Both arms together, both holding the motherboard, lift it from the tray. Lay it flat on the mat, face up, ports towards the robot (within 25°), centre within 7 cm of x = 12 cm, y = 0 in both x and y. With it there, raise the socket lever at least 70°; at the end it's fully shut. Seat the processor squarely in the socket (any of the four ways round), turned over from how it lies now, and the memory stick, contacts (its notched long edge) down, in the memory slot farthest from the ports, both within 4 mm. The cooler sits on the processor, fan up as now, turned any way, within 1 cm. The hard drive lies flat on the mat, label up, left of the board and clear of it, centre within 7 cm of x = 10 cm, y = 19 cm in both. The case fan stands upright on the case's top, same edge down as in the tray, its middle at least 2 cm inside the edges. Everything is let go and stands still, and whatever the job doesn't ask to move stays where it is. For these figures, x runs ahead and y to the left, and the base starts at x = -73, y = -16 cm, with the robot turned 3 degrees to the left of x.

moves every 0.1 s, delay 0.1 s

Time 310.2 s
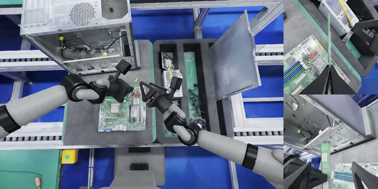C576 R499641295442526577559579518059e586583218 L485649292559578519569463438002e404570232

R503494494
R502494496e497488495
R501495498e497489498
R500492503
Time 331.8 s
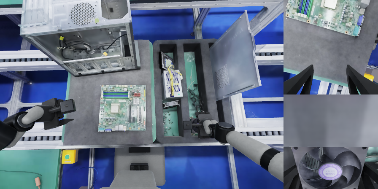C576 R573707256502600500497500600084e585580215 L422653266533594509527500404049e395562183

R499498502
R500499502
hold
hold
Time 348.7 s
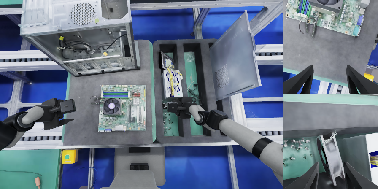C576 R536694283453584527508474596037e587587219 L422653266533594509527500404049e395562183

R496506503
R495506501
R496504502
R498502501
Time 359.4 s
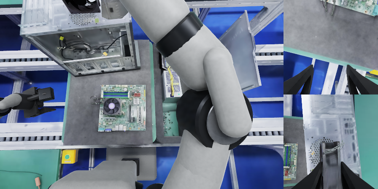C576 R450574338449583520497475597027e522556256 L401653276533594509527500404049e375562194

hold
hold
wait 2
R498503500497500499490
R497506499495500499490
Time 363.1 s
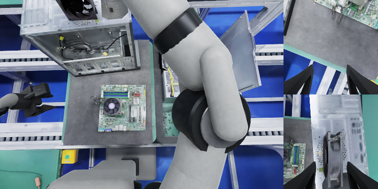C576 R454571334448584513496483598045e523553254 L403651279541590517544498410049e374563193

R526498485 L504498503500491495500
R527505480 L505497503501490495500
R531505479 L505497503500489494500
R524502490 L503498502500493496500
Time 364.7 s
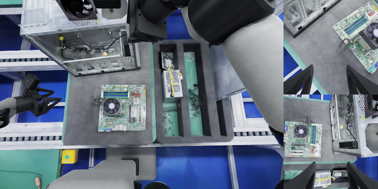C576 R491580307449585512498484599045e554553222 L409646284549576543579483441049e373564189

R515511488499502499500 L503498502501494496500
R514518482498501499500 L504497503501491495500
R520524479497502499500 L506496503501489494500
R515511489 L504498502500494496500
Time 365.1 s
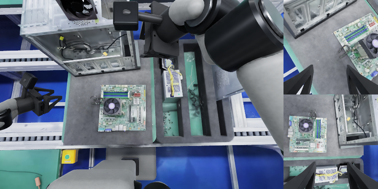C576 R498588300451586511500487599045e558555213 L410644286548573549584479450049e373565188

R512513489500503500500 L504498502500494496500
R511522484499503499500 L504498503500491494500
R515529479497503499500 L506496504501489493500
R511514489 L503499502501493496500
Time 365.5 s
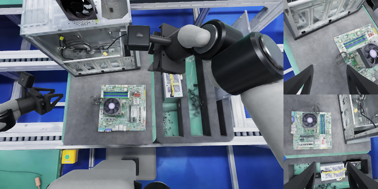C576 R502596294451587510503490599045e560556206 L411643287547569555587473460049e373565187

R510514490499502499500 L504498502501494496500
R512522486498503498500 L504497503500491495500
R515530480497503498500 L506498502500489493500
R511516490 L503500501500493496500
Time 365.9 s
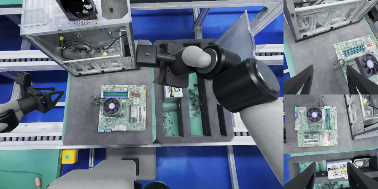C576 R507605288453588509506493600045e560558199 L412641289544565561590468469049e373565187

R510515490499502499500 L503501500500493496500
R512522486499503499500 L504499502500491494500
R515530480497504499500 L506498501500490493500
R510517489499502499500 L503500500500493496500
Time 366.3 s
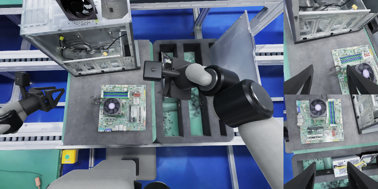C576 R511614282455589509510495599045e561560193 L413639290541562567590463479049e373565187

R509516490499502498500 L503501500499493496500
R512523486498502498500 L503499502500490494500
R513527482497503499500 L505498502500490494500
R511517489499503499500 L503501500499494496500
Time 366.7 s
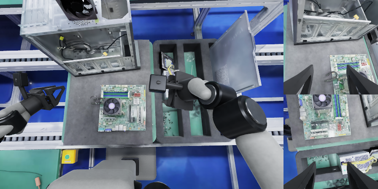C576 R515622277456590507513498599045e560562187 L415638291537559572590457489049e373566187

R507513491499502499500 L502501500500495496500
R507514491 L503501501500494496500
R507515491499501499500 L504501500499494497500
R507511493 L503501499499496497500
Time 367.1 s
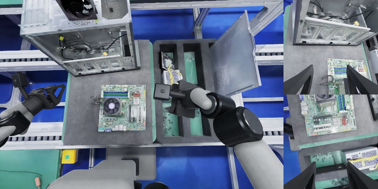C576 R518627273457590507515499599045e560563183 L415637292534557575589454495049e373566187

R505508495499501499500 L503502499499497497500
R504507495 L503502499499497498500
R503507496 L503502499499497498500
R504508496 L504502499499498498500
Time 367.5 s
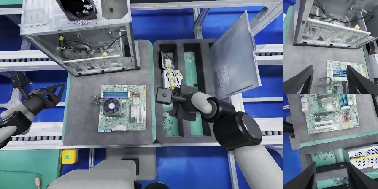C576 R520630271458590507516500599045e559564181 L415637293532556577587451499049e373566187

R504507496499501499500 L503503499499498498500
R503507496 L503502499500498498500
R502504498 L503503498
R502503499 L503503498
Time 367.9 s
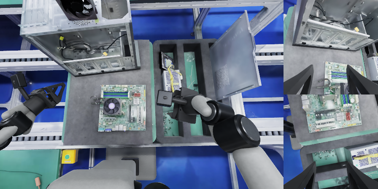C576 R520632270458591507516500599045e559564181 L415637293531555578587450500049e373566188

R502501500 L502503499
R502501500 L502503499
R502501500 L502502499
R502501500
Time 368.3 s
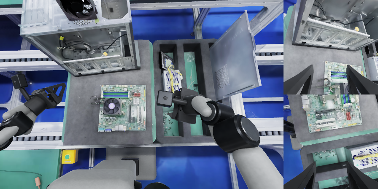C576 R520632270458591507516500599045e559564180 L416637292531555577587450501049e373566188

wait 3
B501495500
B501490500
B501486500
B501482500
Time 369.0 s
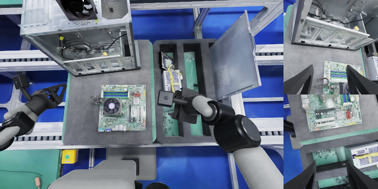C576 R522632270459591507516500599045e560564181 L417637292531555577586450501049e374566188

B500482500
B500481500
B500481500
B500481500
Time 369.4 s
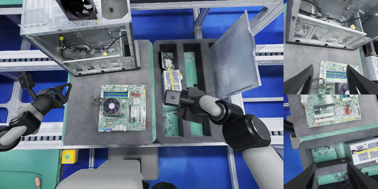C576 R527632270459591507517500599045e565564181 L422637293531555577586450501049e379566188

B499481500
B499481500
B499481500
B499481500
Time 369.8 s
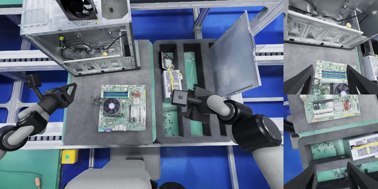C576 R532632270459591507517500599045e570564181 L427637293531555577586450501049e384566189

B499481500
B499481500
B499481500
B499481500
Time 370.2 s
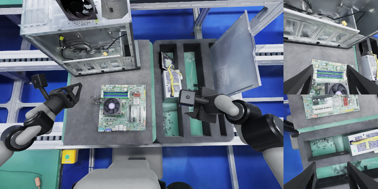C576 R537632271459591507517500599045e575564181 L432637293531555577586450501049e389566189

B499481500
B500482500
B500482500
B500482500
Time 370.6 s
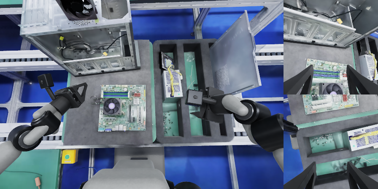C576 R542632271459591507517500599045e580564181 L437637293531555577586450501049e394566189

B499481500
B499481500
B499481500
B499481500
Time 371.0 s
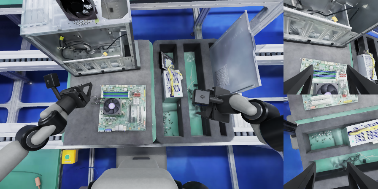C576 R547632271459591507517500599045e585564181 L442637293531555577586450501049e399566189

B499481500
B499481500
B499481500
B499481500
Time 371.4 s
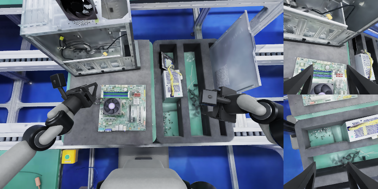C576 R552632271459591507517500599045e590564181 L447637293531555577586450501049e404566189

B499481500
B499481500
B499481500
B499481500
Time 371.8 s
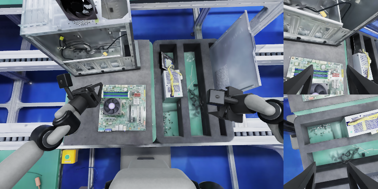C576 R557632271459591507517500599045e595564181 L452637293531555577586450501049e409566189

B500482500
B500482500
B500482500
B499481500
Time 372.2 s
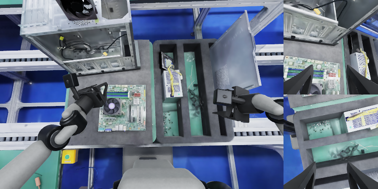C576 R562632271459591507517500599045e600564182 L457637294531555577586450501049e414566189

B499481500
B499481500
B499481500
B499481500
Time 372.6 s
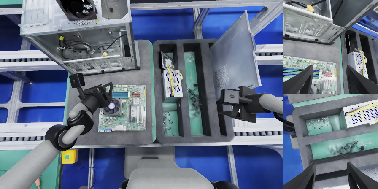C576 R567632271459591507517500599045e605564182 L462637294531555577586450501049e419566189

B499481500
B499481500
B499481500
B499481500
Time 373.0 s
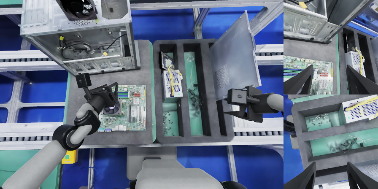C576 R572632271459591507517500599045e610564182 L467637294531555577586450501049e424566189

B499481500
B499481500
B499481500
B500481500
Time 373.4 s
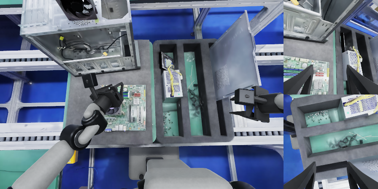C576 R577632271459591507517500599045e615564182 L472637294531555577586450501049e429566189

B500482500
B500482500
B499482500
B499481500
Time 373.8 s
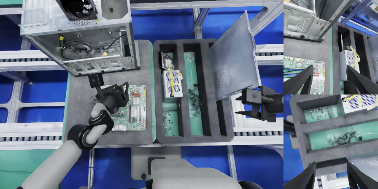C576 R582632272459591507517500599045e620564182 L477637294531555577586450501049e434566190

B499481500
B499481500
B499481500
B499481500
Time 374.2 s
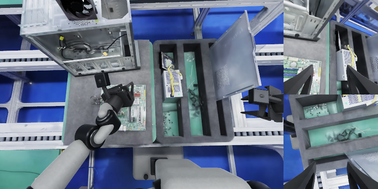C576 R587632272459591507517500599045e625564182 L482637294531555577586450501049e439566190

B499481500
B499481500
B499481500
B499481500
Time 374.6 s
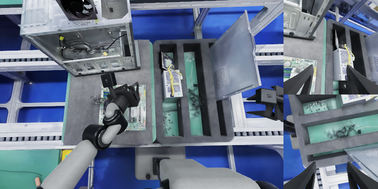C576 R592632272459591507517500599045e630564182 L487637294531555577586450501049e444566190

B499481500
B500481500
B500481500
B500481500
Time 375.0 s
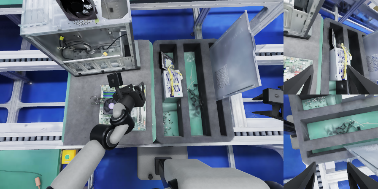C576 R597632272459591507517500599045e635564182 L492637294531555577586450501049e449566190

B499481500
B499481500
B499481500
B499482500
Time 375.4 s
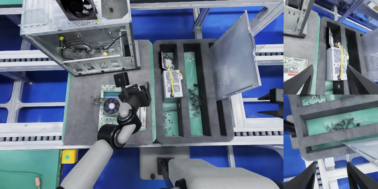C576 R602632272459591507517500599045e640564182 L497637294531555577586450501049e454566190

B499482500
B499482500
B499481500
B499481500
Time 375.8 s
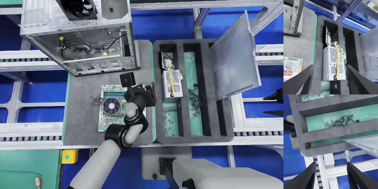C576 R607632272459591507517500599045e645564182 L502637294531555577586450501049e459566190

B499481500
B499481500
B499481500
B499481500
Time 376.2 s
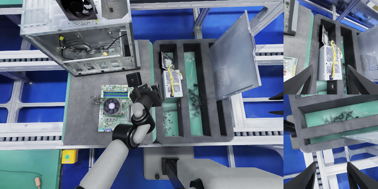C576 R612632272459591507517500599045e650564182 L507637294531555577586450501049e464566190

B499481500
B500481500
B500481500
B500486500
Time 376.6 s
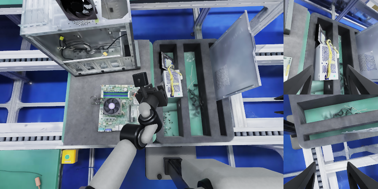C576 R617632272459591507517500599045e655564183 L512637295531555577586450501049e469566190

B499491500
hold
hold
hold
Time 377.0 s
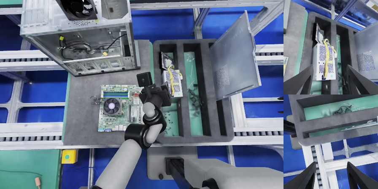C576 R619632272459591507517500599045e657564183 L514637295531555577586450501049e471566192

hold
L503507513498500501500
L507513526497501503500
L509516533497502504500
L508511521498502502500
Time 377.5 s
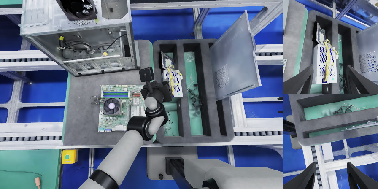C576 R619632272459591507516500599045e657564183 L516642302531559575588452502049e470566202

L507513521497501502500
L505515528497501503500
L508516534498502503500
L507513520
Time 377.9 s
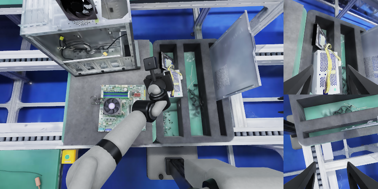C576 R619632272459591507516500599045e657564183 L519648312530563572589455502049e470568217

L505515520498501502500
L504519526498501503500
L506521531497501503500
L507516518497501501500
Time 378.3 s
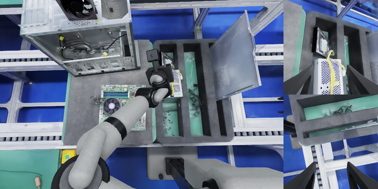C576 R619632272459591507516500599045e657564183 L520654322529565570591458502049e472572229

L505517517498501501500
L503522522497502502500
L504525526497502502500
L506517517
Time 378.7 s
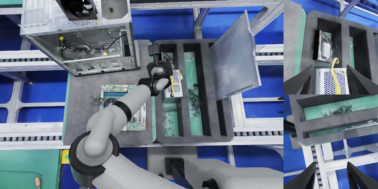C576 R619632272459591507516500599045e657564183 L521662331527568568592461503049e474577239

L506515513498502500500
L504513514
L504511515499501501500
L504510510
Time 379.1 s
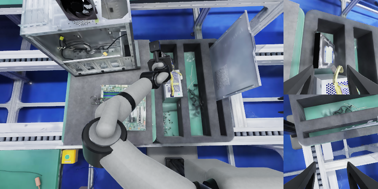C576 R619632272459591507516500599045e657564183 L522668336527570566592461503049e477581245

L503507509
L502506508499501501500
L502505507
L502504507
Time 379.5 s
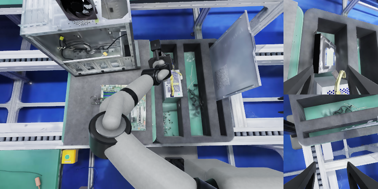C576 R619632272459591507516500599045e657564183 L523671338527571565593462503049e479584248

L501504507
L502504507
L502502505
L502500503
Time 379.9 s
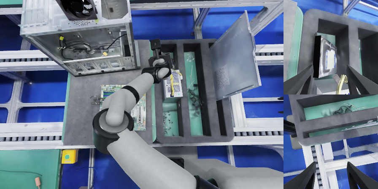C576 R619632272459591507516500599045e657564183 L523673340527571565593462503049e479585250

L501499502
L501499502
L500499502
L500499502
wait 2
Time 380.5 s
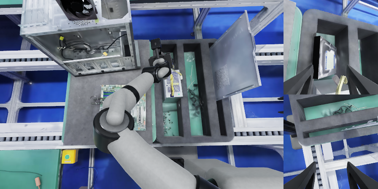C576 R619632272459591507516500599045e657564183 L523673341527571565593462503049e480586251

hold
L499508509499501500500
L498516517498502500500
L499521519498502500500
L502522517497502500500
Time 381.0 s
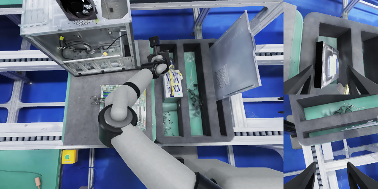C576 R619632272459591507516500599045e657564183 L521677347528572563593462502049e482589254

L502514509
L503511509
L501512511499501500500
L501514511
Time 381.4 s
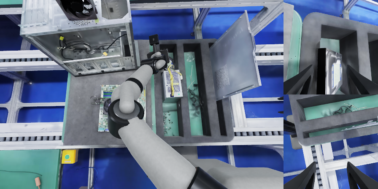C576 R619632272459591507516500599045e657564183 L521683352529573561593463501049e486594258

L501509505
L504508503
L503508503
L504508503
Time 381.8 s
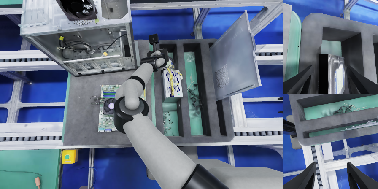C576 R619632272459591507516500599045e657564183 L522686354529574561593463501049e489597260

L503505501
L502504501
L502505502
L503507502
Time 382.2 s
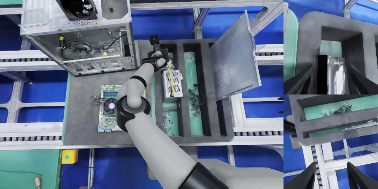C576 R619632272459591507516500599045e657564183 L523688355529574561593463501049e490599261

L504507501
L503504501
hold
hold
